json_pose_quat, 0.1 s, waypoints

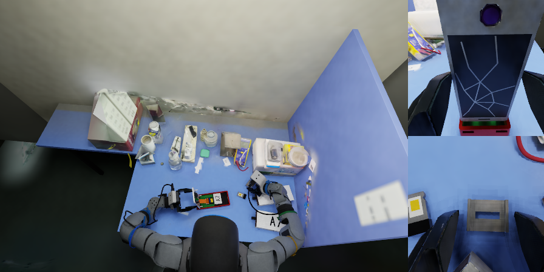R 322 -187 22, 36 50 -79, 81 -59 0, 51. L 213 88 102, 21 -98 1, -98 -21 -1, 64. Camera 6 42 1026, 50 2 -87, 8 -100 2
{"right": {"position": [0.322, -0.187, 0.022], "rotation": [0.148, -0.843, -0.429, -0.289], "gripper": 0.051}, "left": {"position": [0.213, 0.088, 0.102], "rotation": [0.442, 0.546, -0.445, 0.556], "gripper": 0.064}}

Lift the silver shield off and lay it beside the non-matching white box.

{"right": {"position": [0.317, -0.182, 0.052], "rotation": [0.150, -0.842, -0.430, -0.289], "gripper": 0.050}, "left": {"position": [0.211, 0.088, 0.100], "rotation": [0.442, 0.551, -0.446, 0.549], "gripper": 0.052}}
